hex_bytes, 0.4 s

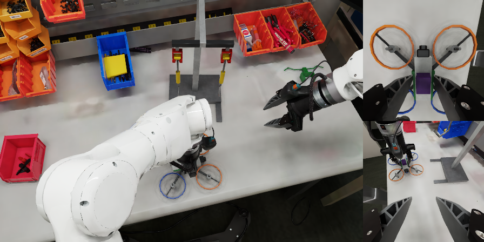R 254 747 416, -61 79 6, 8 -1 100, 50. L 12 880 321, 0 100 -2, 23 -2 -97, 39. Camera 916, 0 88 47, 100 0 0

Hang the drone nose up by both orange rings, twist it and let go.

8008008008008008005C58007F76458C69BF77FFFF
